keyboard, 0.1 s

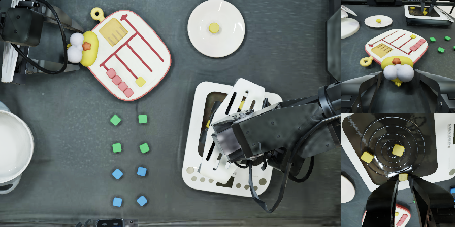R 165 830 -22, 0 100 1, -40 1 -91, 12. L -60 866 105, 87 47 -15, -14 -5 -99, 54. Camera 884, 11 99 0, 99 -11 0

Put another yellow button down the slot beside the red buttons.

R> a6 r8 w7 e1 x12 L> x40
